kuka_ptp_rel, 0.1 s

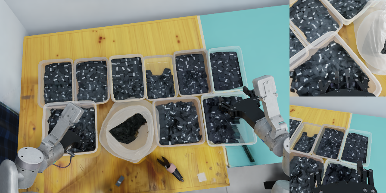R joints -6 14 25 -116 -14 54 52, 457 -334 179, 78 20 -60, 25 -97 0, 71. L joints -4 11 8 -104 36 57 -63, 443 129 71, 44 -38 -81, -65 -76 0, 14. Camera 241 -43 1020, 29 -4 -96, -15 -99 0

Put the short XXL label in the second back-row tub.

L: PTP_REL {A1 -0.78, A2 -1.12, A3 -0.75, A4 0.02, A5 -0.61, A6 -0.71, A7 0.52}
L: GRIP(7.2)
